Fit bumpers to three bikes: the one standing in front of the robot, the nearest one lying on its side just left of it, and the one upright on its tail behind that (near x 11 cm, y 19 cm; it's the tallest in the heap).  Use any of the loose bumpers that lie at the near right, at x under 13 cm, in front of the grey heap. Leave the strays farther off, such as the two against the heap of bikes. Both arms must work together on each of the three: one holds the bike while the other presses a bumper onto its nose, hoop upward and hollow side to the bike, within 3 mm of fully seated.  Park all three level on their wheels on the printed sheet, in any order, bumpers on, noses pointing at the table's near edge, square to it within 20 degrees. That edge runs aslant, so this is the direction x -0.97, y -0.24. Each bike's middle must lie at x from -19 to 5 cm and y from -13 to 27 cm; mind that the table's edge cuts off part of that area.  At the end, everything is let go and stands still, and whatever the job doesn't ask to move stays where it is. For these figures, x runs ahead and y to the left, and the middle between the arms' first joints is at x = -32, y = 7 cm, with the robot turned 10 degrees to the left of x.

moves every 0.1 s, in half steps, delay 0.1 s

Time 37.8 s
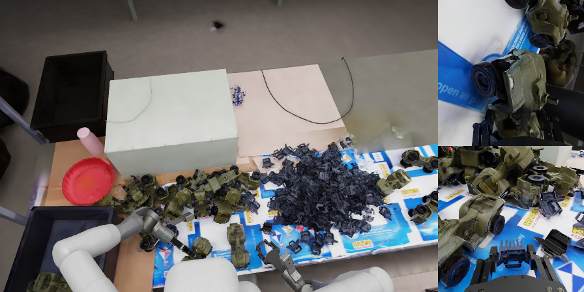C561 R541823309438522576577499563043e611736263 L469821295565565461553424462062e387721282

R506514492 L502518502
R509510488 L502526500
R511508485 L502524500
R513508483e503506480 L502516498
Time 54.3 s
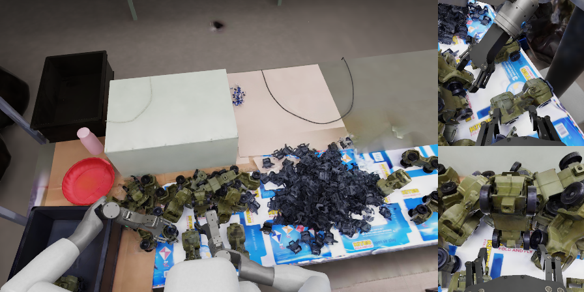C561 R479801333471556578595506531072e577767264 L451783309580557481477500403042e370706257

R479524555502500498500e466510508
R481524555e466510504
R488526545
R492526536
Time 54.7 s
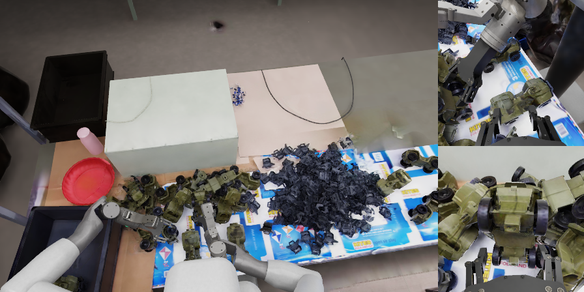C561 R475806342471556578595505531072e572768266 L450783309580557481477500403042e370706257

R492520536
R495514526
R497508518
R499502510502500500460
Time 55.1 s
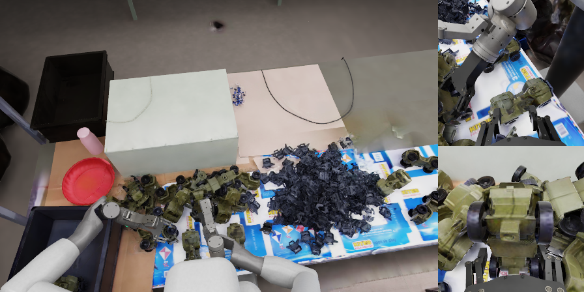C561 R474809347471556578595505531072e569768268 L450783309580557481477500403042e370706257

R500500506502500500460
R502500502500500500460
R502500502500502500460
R502498502500502500460
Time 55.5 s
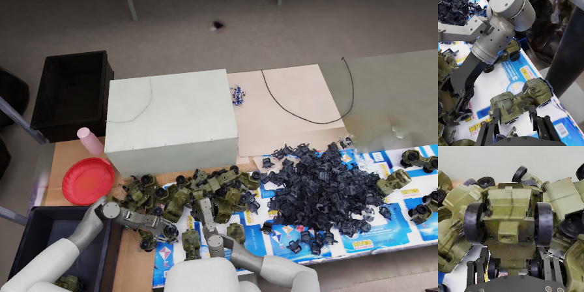C561 R473810348471556578595505531068e569768268 L450783309580557481477500403042e370706257

hold
hold
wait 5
R502492500
R502484498
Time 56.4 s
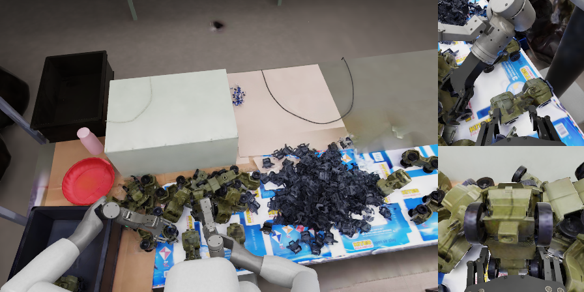C561 R474810348472556578595505531068e569768268 L450783309580557481477500403042e370706257

R503464490
R505450486
R505426480
R505412476
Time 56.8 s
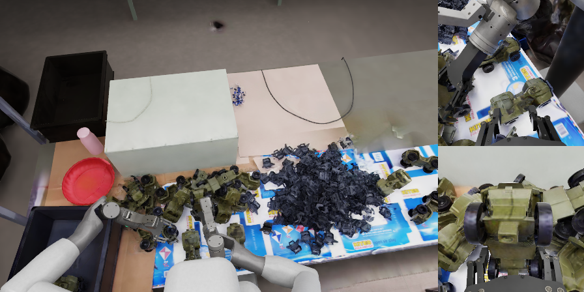C561 R475801346472556578595504530068e570768268 L450783309580557481477500403042e370706257

R506400472502494502490e502508472
R510398468502490502490e504510466
R518432459502474506490
R523462453505456510490 Le502488506
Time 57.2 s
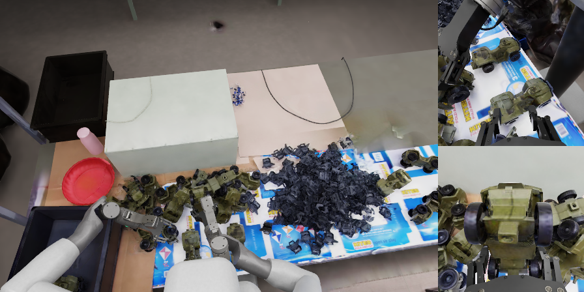C561 R476783340466555577593505537068e574767265 L450783309580557481477500403042e370706257

R541492450508448506490 Le504488508
R543496446510444509490
R545502448514444509490 L520492507498500492500
R545502450515444511490 L538486510497500482500
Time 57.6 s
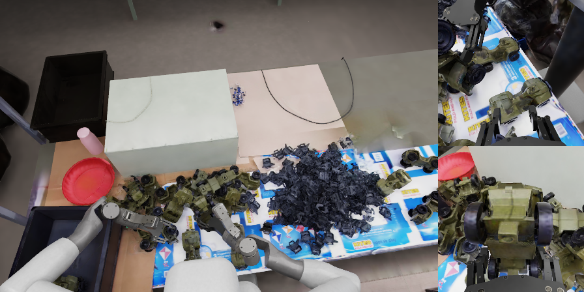C561 R481779329435546560571510570068e600751263 L451783309581556481477500403042e370705258

R545506446515446511490 L557482513494502472500
R547510448515448513490 L569480516492502464500
R543510448517448515490 L575480514492502464500
R543512452517450517490 L573480512492500464500
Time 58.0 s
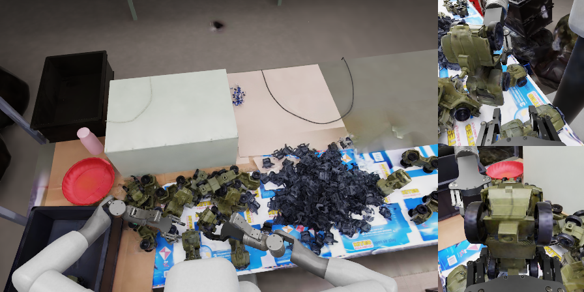C561 R488777317411531533536505593068e614732259 L463778312591536478477501403042e374708266

R534512466511464513490 L561482511494500470500
R525512481508478506490e498506494 L550490509493502476500
R511504491506490504490e498508494 L528494506497502486500
R504502498 L510500501
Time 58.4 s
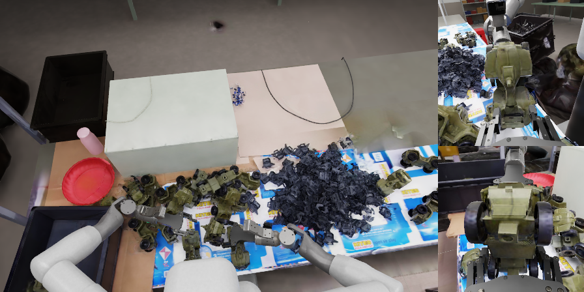C561 R494779311403521513514499599068e616730258 L474775314596516477477501403042e379715273

hold
hold
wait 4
L516502499
L530502498
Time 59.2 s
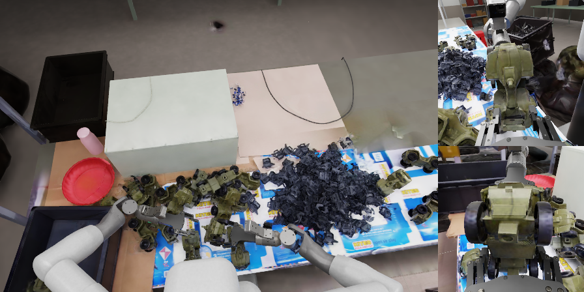C561 R494779311403520513513499599068e615730258 L475775315596515477477501403042e379716274

L547502491502502500500
L553504489
L551506487
L545506486
